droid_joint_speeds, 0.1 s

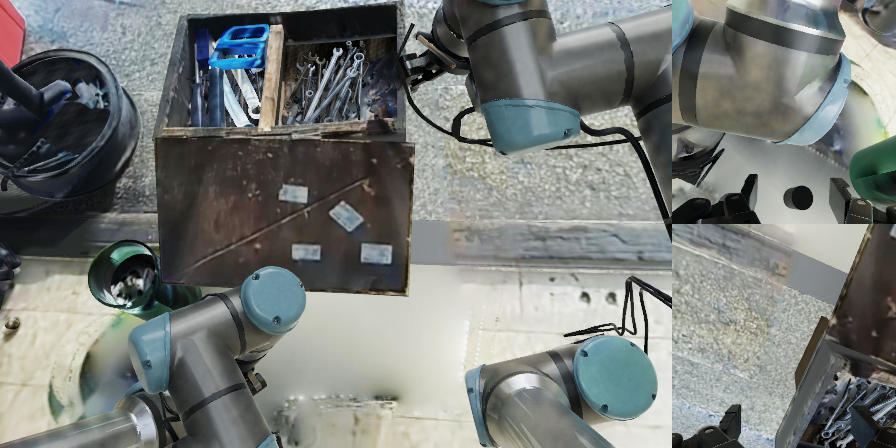R joints 86 -110 100 -100 -88 -5, 433 -203 416, 34 0 -94, -2 100 0, 88. L joints 15 -124 130 -67 -83 -10, 189 246 197, 1 50 -86, 92 32 20, 61. Camera 4 -7 1064, 38 1 -93, -28 -95 -13

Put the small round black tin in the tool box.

[0.00, 0.00, 0.00, 0.00, 0.00, 0.00, 0.00, -0.40, 0.81, 0.35, -0.54, 0.30, 0.75, 0.29]
